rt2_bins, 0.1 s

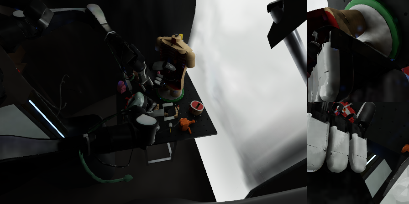R 417 -226 119, -1 -8 -100, 24 -97 7, 53, tips 49 118 76, 54 42 81, 28 80 14, 41 79 -2, 54 79 -14. L 563 -16 155, 98 15 11, 10 11 -99, 45, tips 38 -110 75, 38 -38 78, 23 -73 15, 37 -72 0, 52 -72 -12. Camera 352 -564 630, 14 64 -76, 97 -23 -2

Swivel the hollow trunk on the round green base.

0 124 130 130 132 123 135 102 128 128 128 128 128 128 128 128 128 128 128 128 128 128 128 124 122 137 123 127 134 121 128 128 128 128 128 128 128 128 128 128 128 128 128 128 128
